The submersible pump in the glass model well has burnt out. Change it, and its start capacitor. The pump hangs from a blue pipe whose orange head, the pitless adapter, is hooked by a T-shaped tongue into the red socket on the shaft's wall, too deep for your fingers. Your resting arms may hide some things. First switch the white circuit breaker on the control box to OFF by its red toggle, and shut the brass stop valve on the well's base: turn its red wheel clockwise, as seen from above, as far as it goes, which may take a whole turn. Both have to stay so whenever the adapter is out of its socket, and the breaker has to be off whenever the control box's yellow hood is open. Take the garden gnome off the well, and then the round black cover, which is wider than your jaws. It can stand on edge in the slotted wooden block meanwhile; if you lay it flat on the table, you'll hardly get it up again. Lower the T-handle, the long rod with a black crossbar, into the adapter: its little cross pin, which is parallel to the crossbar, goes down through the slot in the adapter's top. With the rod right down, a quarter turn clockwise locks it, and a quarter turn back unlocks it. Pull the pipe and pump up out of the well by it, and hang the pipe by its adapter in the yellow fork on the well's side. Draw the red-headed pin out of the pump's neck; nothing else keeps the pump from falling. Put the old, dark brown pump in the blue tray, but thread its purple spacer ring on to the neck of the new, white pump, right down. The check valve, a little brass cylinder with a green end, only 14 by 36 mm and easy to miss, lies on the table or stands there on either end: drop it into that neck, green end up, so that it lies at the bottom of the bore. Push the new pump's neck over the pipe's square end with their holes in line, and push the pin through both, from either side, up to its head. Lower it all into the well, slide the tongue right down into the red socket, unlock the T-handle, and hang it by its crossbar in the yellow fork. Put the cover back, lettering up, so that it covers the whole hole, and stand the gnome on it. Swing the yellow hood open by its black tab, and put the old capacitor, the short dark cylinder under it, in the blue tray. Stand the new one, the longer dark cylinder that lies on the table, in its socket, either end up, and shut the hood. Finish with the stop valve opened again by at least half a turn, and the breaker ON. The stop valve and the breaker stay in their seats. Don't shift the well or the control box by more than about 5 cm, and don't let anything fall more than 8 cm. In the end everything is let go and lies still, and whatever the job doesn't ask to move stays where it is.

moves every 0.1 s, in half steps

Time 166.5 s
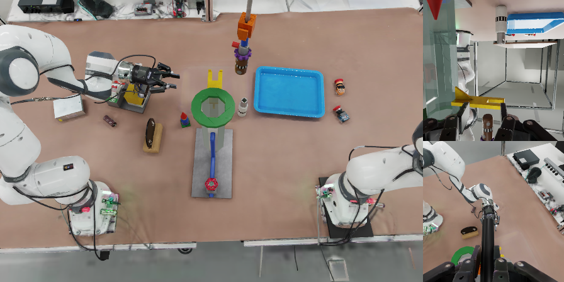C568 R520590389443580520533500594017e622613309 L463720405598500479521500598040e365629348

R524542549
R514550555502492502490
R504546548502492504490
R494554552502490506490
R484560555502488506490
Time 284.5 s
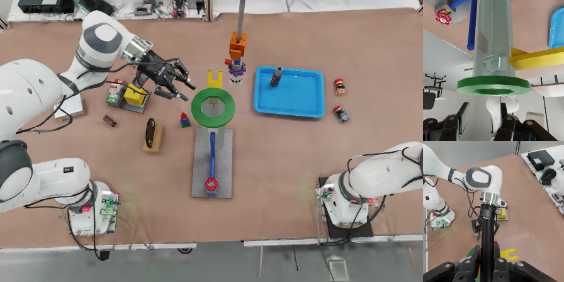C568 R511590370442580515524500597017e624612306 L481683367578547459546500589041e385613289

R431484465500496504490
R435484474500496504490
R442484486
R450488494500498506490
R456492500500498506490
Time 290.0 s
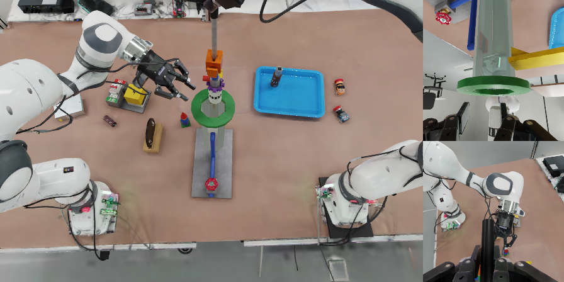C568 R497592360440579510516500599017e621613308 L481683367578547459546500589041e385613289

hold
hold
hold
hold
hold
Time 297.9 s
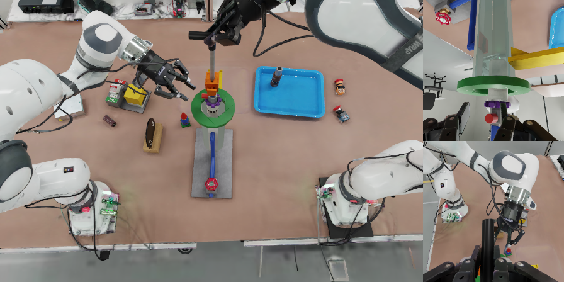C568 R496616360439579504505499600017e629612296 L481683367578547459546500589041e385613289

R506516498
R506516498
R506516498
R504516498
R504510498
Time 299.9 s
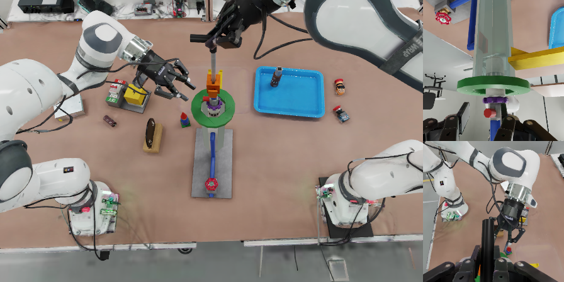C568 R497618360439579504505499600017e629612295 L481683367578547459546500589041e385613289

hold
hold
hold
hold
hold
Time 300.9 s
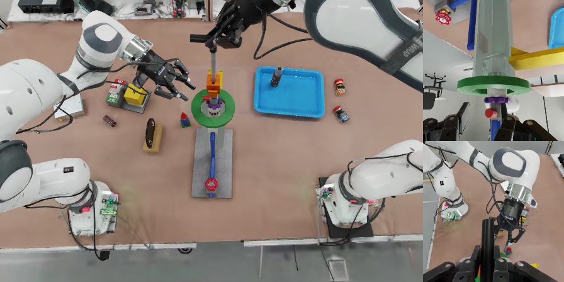C568 R497618360439579504505499600017e629612295 L481683367579547459546500589041e385613289

hold
hold
hold
hold
hold
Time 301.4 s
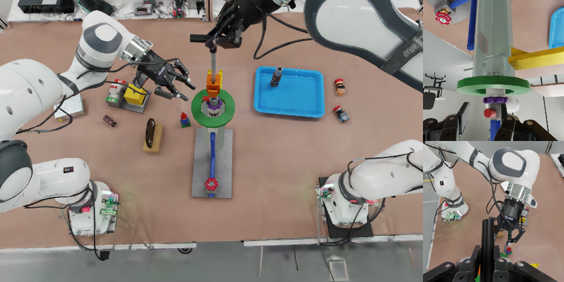C568 R497618360439579504505499600017e629612295 L481683367579547459546500589041e385613289

hold
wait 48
R500516500
R500530502
R502544502
R502552502
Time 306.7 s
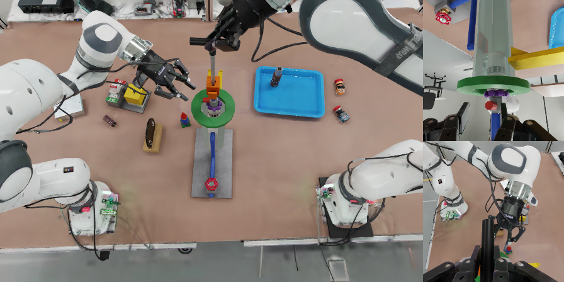C568 R496623361439580503505500600017e630613295 L481683367579547459546500589041e385613289

R504554500
R506552498
R506552498
R504552498
R502552498
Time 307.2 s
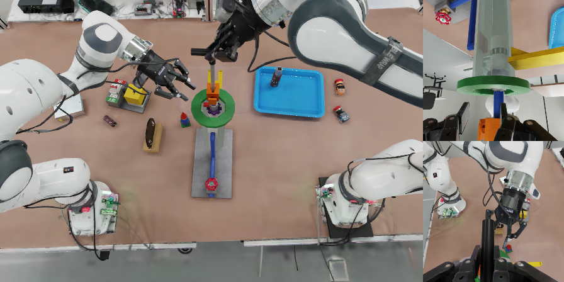C568 R496633362440580503506500600017e631613293 L481683367579547459546500589041e385613289

R502552498
R502548494
R502546492
R502542490
R502540488
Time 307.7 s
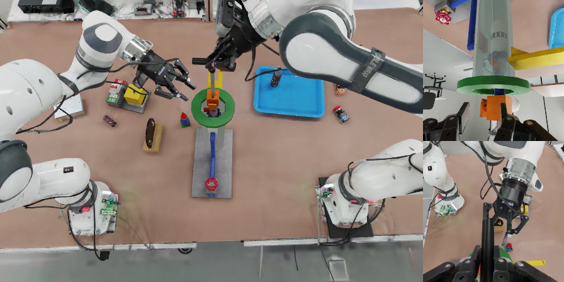C568 R496643363440580503506500600017e632613292 L481683367579547459546500589041e385613289

R500540488
R500540488
R500540488
R500540488
R501546486
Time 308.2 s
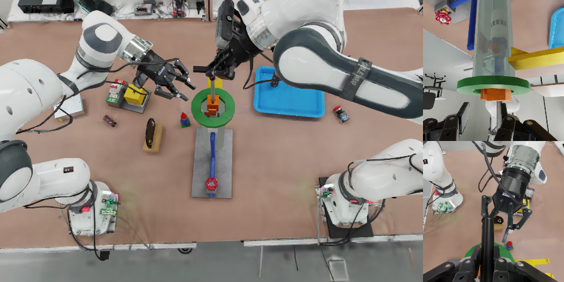C568 R496652363440580503506500600017e632613291 L481683367579547459546500589041e385613289

R501550484
R501554482
R501556482
R503548480
R503540478
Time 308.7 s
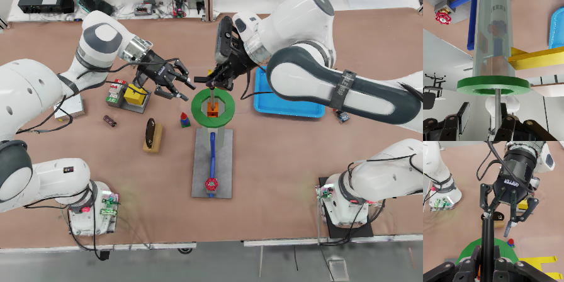C568 R496663363440580503506501600017e632613290 L481683367579547459546500589041e385613289

R501530476
R501522474
R501518472
R501516472
R501510476
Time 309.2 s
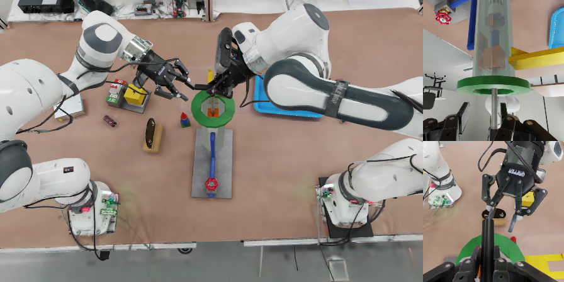C568 R496669360440580503506501600017e633613289 L481683367579547459546500589041e385613289

R501508480
R501508482
R499506484
R499506484
R499506484
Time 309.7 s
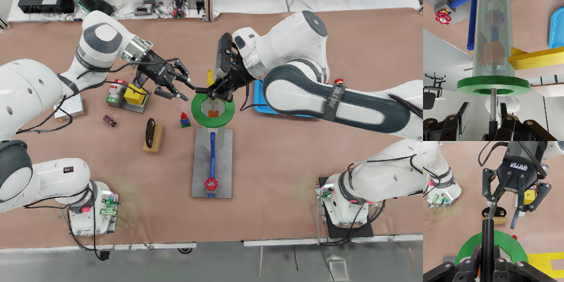C568 R496672360440580504506500600017e633613289 L481683367579547459546500589041e385613289

R499502484
R497498484
R497494484
R497490484
R497490486
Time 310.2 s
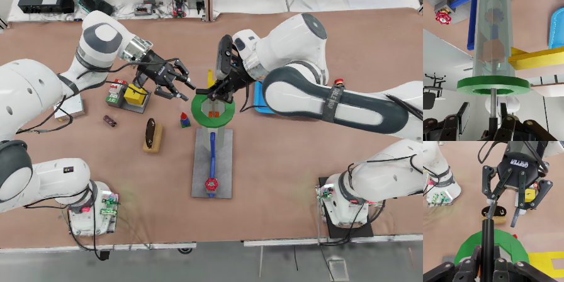C568 R496674360440580504506500600017e633614289 L481683367579547459546500589041e385613289

R497490486
R497490486
R497490486
R497490486
R497490486
R498492490
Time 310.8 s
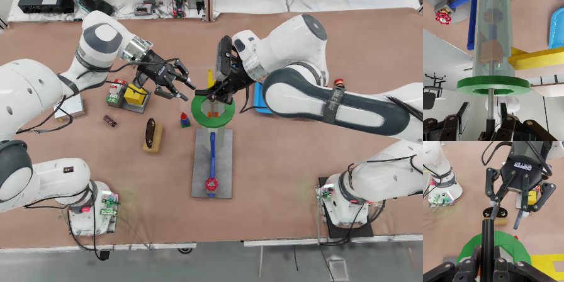C568 R496673358439579504505499600017e633614288 L481683367579547459546500589041e385613289

R500496496
hold
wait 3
R502506498
R504510498496500500490
R504514498
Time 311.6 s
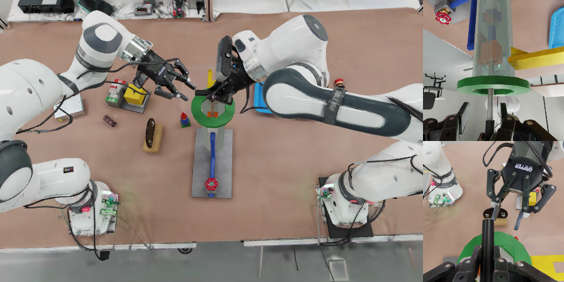C568 R496673358439579503505499600017e633614288 L481683367579547459546500589041e385613289

R504516498
R504518496
R502520496
R500522498
R500524498
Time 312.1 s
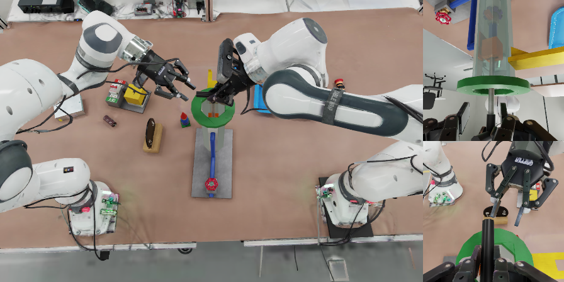C568 R496675358439579503505500600017e633614288 L481683367579547459546500589041e385613289

R498528500
R496530502
R496530504
R494528504
R492526504
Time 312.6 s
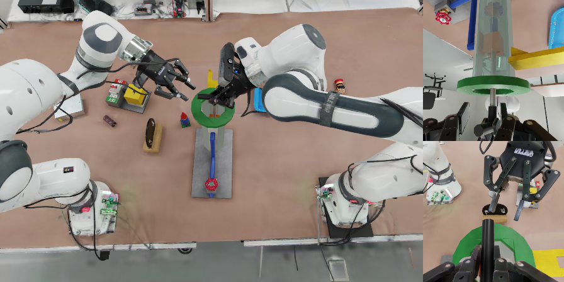C568 R497679359438579504506500600017e633614288 L481683367579547459546500589041e385613289

R490528504
R490530506
R490532506
R490528506
R488524506
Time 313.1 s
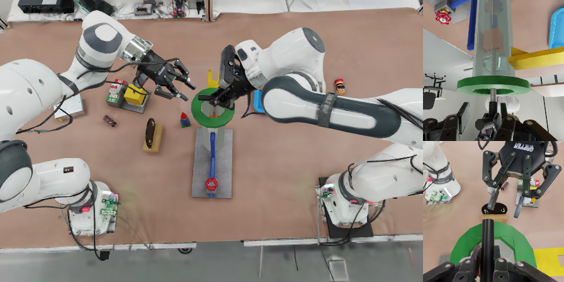C568 R497681359438579504506500600017e633614288 L481683367579547459546500589041e385613289

R488520506
R488518506
R488518506
R488518506
R488516504
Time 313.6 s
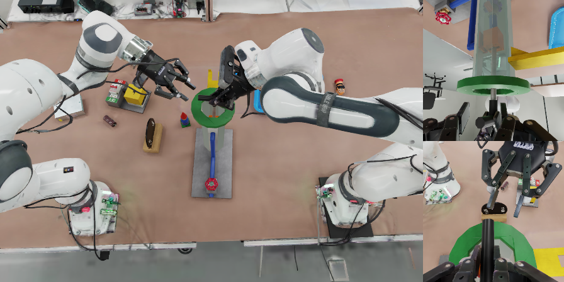C568 R497682359438579504506500600017e633614288 L481683367579547459546500589041e385613289

R490514504
R490508502
R492504502
R492504502
R492504502
R492504502
R492504502
R492504502
R494504502
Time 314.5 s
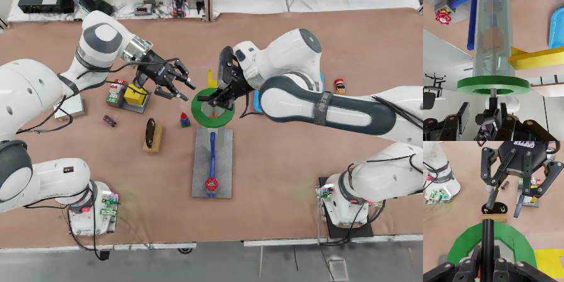C568 R496683360438579503505500600017e632613290 L481683367579547459546500589041e385613289

R494504500
R498504500
R500504500
R500504498
R502504498
R502504498
R502504498
R502504498
R502504498
R502504498
R502504498
R502504498500482498490
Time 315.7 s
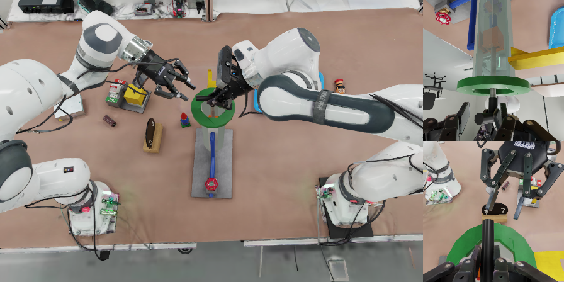C568 R496683360438579502504500600017e631613291 L481683367579547459546500589041e385613289

R502504496500466498490
R502504498500452498490
R502504500496448500490
R502504502496446500490
R502504502496444502490
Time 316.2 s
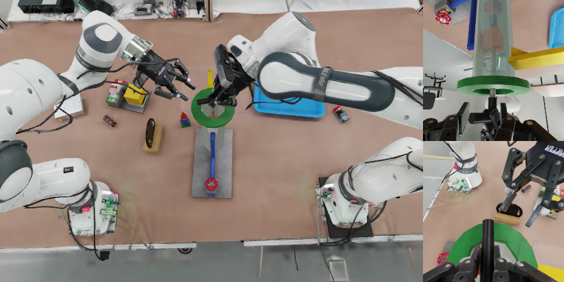C568 R496683359441580486475499597017e630612298 L481683367579547459546500589041e385613289

R502504500496444502490
R500504500496444502490
R500504500496444502490
R500504498498444500490
R500504498498444500490
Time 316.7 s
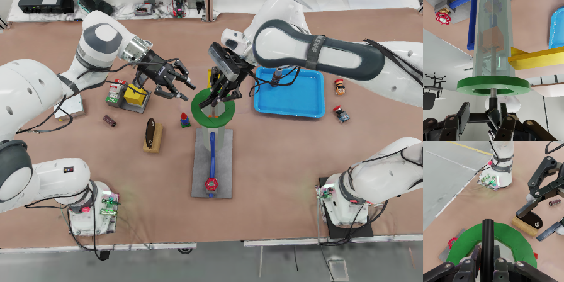C568 R497683358449578465443499582017e624612308 L481683367579547459546500589041e385613289

R500504498500444498490
R500504498500444498490
R500504500500444498490
R502504500498442498490
R502504502498442498490
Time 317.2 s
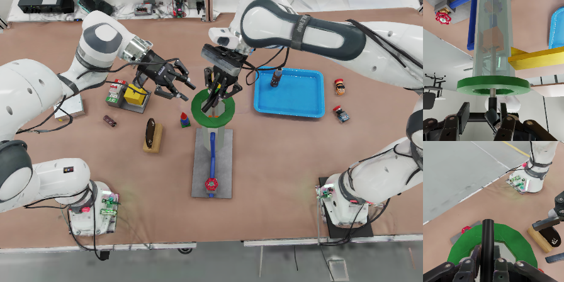C568 R497683357464579450418499557017e616615319 L481683367579547459546500589041e385613289

R502504502498442498490
R502504502498442498490
R502504502498442498490
R502504502500442496490
R502504502500442496490
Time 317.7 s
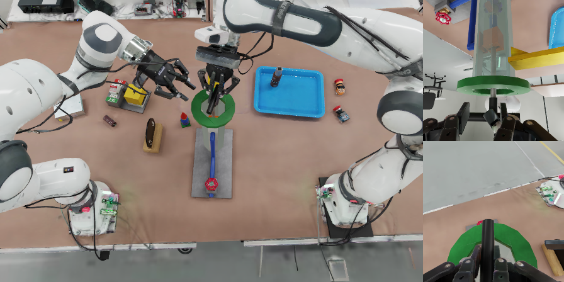C568 R498683357484579440403499524017e607620330 L481683367579547459546500589041e385613289

R502504502500442496490
R502504502500458498490
R500504504498476498490
R500496504500488498490
R502486502500492500490
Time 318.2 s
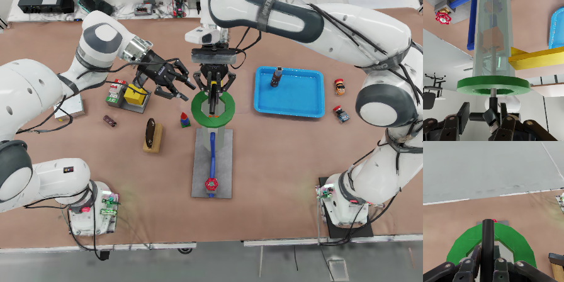C568 R498683358497578438400500506017e600626337 L481683367579547459546500589041e385613289

R502478500502494500490
R502468500
R502460500
R504450500
R504438500
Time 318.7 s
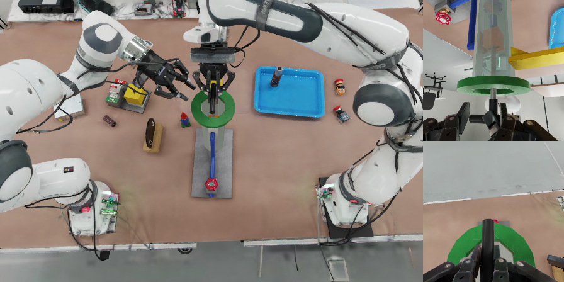C568 R498682358498579438400500503017e599627338 L481683367579547459546500589041e385613289

R504428500
R502438498
R502450498
R502464498
R502472496
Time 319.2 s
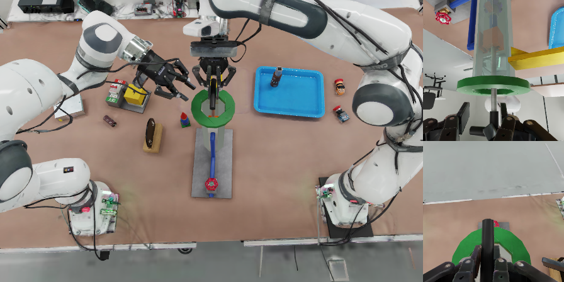C568 R498677358498579439400499502017e598627338 L481683367579547459546500589041e385613289

R502474496
R502472496
R502472496
R502472496
R502472496
R502472496
R502474496
R504482498
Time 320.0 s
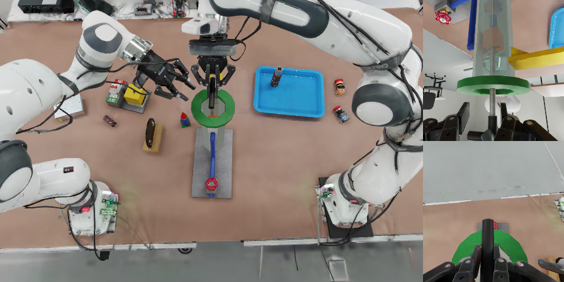C568 R497674358497579439400499503017e598627338 L481683367579547459546500589041e385613289

R508492500
R510498502
R510500502
R510500500
R510500500
R510500500
R510498500
R510498500
R510498500
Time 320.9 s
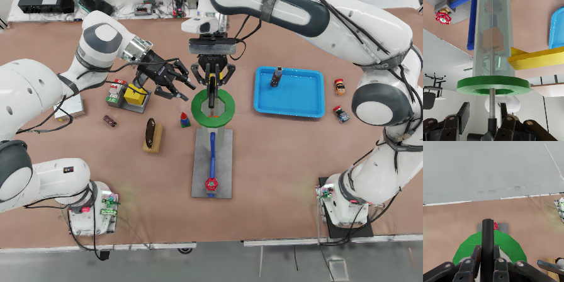C568 R497673358497579439400499503017e598627339 L481683367579547459546500589041e385613289

R508500500
R508500500
R506500500
R506500500
R506500500
R506500500
R508500500
R506500500
R506500500
R504500500
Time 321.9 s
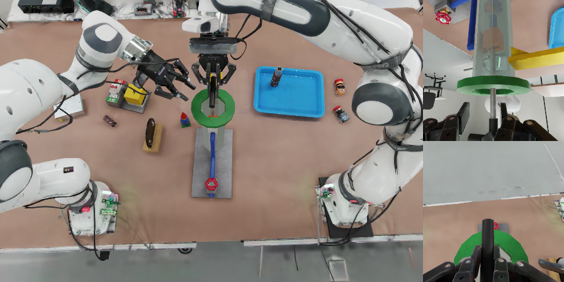C568 R498673358498579439400500503017e599627339 L481683367579547459546500589041e385613289

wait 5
R500470500500514500490 L476514505510510504500
R498440500500528500490 L452526510520520511500
R498442498500526500490 L454522512520520509500
R498422494500534504490 L445520520524524509500
R496412490498540504490 L435524522526530509500
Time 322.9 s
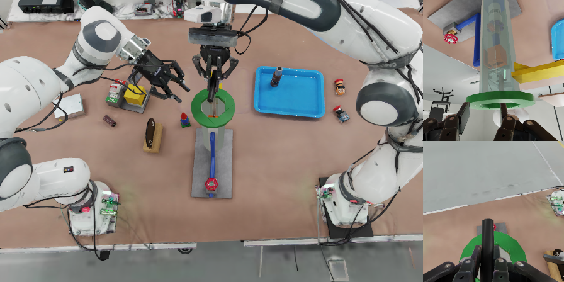C568 R497665359492579440401502517017e601626337 L474689368571557458554496584041e385613290

R496424490498536506490 L443518518522526507500
R498420492500538506490 L439520520524530507500
R498416494500542504490 L433524520526532509500
R500432492498538504490 L441518514522528507500
R502426494498542504490 L437520516524530509500
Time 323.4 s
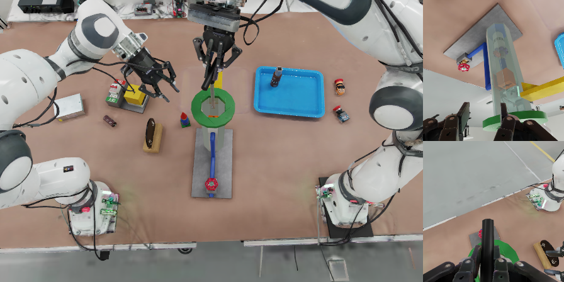C568 R496650359479580444408502538017e605622333 L463695371559568457567489574041e384613293

R502420496498546506490 L431526516526534511500
R502438496498538506490 L442520512522528509500
R505446514498542506490 L440524512524530509500
R505456532498546506490 L434534512528534511500
R506474560498552506490 L430542511532536513500
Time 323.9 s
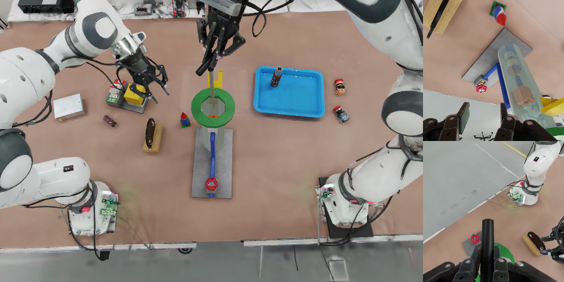C568 R495639362466580452420502560017e610618329 L453701373545579458580486558041e384613293

R507488578498552506490 L432548510534536513500
R510498564496542506490 L446540504528528511500
R510506568496542506490 L448548496528528513500
R509506572496544506490 L446554488531530515500
R510504562498538506490 L450548486530528513500
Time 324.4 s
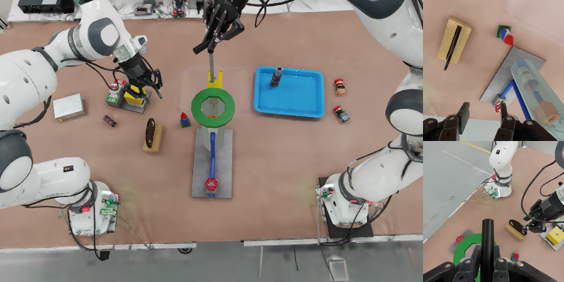C568 R495639377454580462438502579017e612618328 L445709375532587463590484540041e384613292

R514504569500540506490 L449552480531528515500
R513502575500544506490 L445556476535530517500
R516502565500538506490 L449548476533526517500
R517504571502540504490 L447552470533528517500
R519506579502544504490 L445556470535530519500
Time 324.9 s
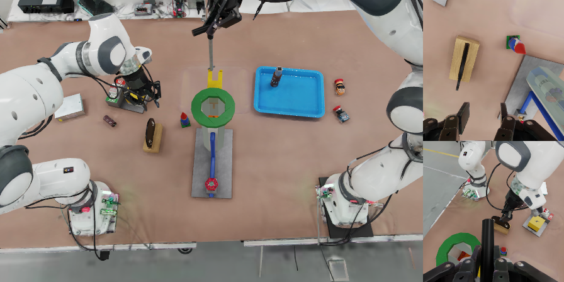C568 R494640391445579472458502591017e614617328 L440719372520594472596486523041e386614286

R520506569504538502490 L447550474533526517500
R521508573504540500490 L445554472533528517500
R523510581504544500490 L443558470535530519500
R521508571504538502490 L445550474533526517500
R521518575504538502490 L445552474533526517500
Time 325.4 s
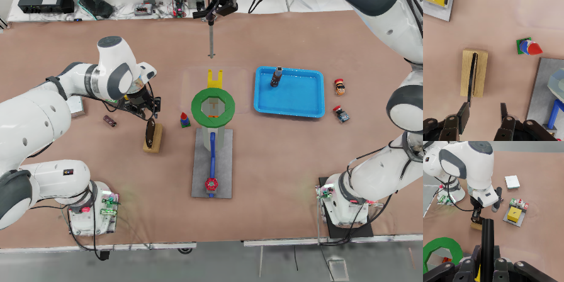C568 R495641405440579486480502598017e614617329 L436730368509598484599491506041e387615277

R521528581504540500490 L441552476535528517500
R519530575504538500490 L443546480533526517500
R518552559502530500490 L448528486525520515500
R514572545502522502490 L456510492518512511500
R515590537504518502490 L464496501514508507500
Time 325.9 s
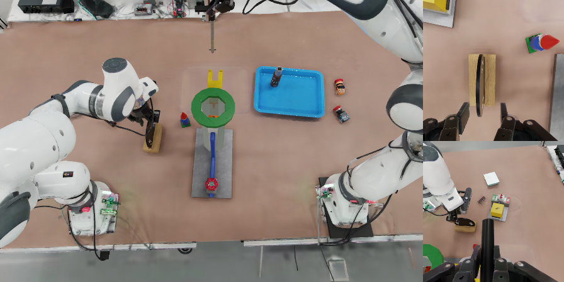C568 R495649416439579497498502600017e614617329 L432738364502600495600497495041e387617270

R517572525504514500490 L468492505512506504500
R518572513504510500490 L470492505510504504500
R516574503504506502490 L470492503510504504500
R514584499506504502490 L470492503510504504500
R514568495506502504490 L470492503510504504500
